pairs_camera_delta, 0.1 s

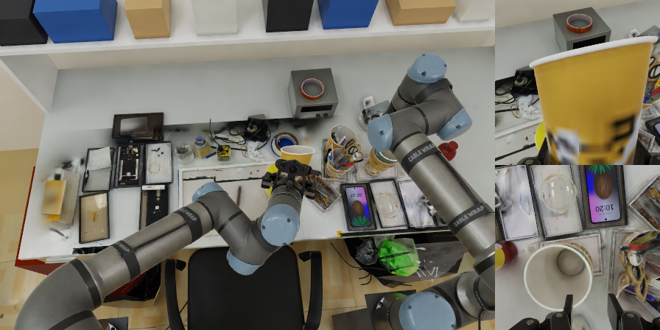R 425 -92 1112, 4 41 91, -100 -4 6, 36. L 123 31 1026, 19 -30 93, 97 22 -12, 70. Camera 1220, 0 -42 -91

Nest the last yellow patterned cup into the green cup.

R: position x=+0 y=+0 z=+0 grip=-1 | L: position x=+77 y=+8 z=-26 rotation rx=+9.3 ry=+3.2 rz=+8.0 grip=-40
